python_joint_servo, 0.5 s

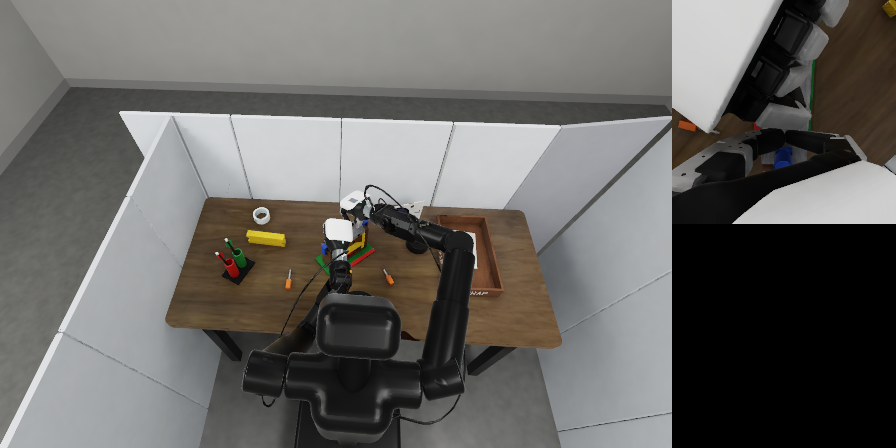R joints -91 -28 90 13 11 18 19, 545 -6 193, -10 12 -99, 77 63 0, 0, tips -5 134 175, -4 152 172, -14 122 115, -33 124 111, -52 127 109. L joints -23 -13 -23 -11 124 20 -52, 521 35 176, 56 9 -82, 82 -12 55, 0, tips 9 134 173, 7 152 170, 17 124 115, 36 124 110, 55 128 108. Camera -186 30 1253, 57 1 -82, 1 -100 -1
right.servo_j([-1.582, -0.497, 1.566, 0.231, 0.184, 0.315, 0.339])
right.gripper.move(0.000)
right.move_thumb(-0.005, 0.134, 0.175)
right.move_index(-0.004, 0.152, 0.172)
right.move_middle(-0.014, 0.122, 0.115)
right.move_ring(-0.033, 0.124, 0.111)
right.move_little(-0.052, 0.127, 0.109)
left.servo_j([-0.398, -0.234, -0.404, -0.187, 2.165, 0.352, -0.900])
left.gripper.move(0.000)
left.move_thumb(0.009, 0.134, 0.173)
left.move_index(0.007, 0.152, 0.170)
left.move_middle(0.017, 0.124, 0.115)
left.move_ring(0.036, 0.124, 0.110)
left.move_little(0.055, 0.128, 0.108)

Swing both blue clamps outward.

right.servo_j([-1.533, -0.488, 1.575, 0.259, 0.172, 0.311, 0.308])
left.servo_j([-0.384, -0.258, -0.375, -0.191, 2.167, 0.321, -0.882])
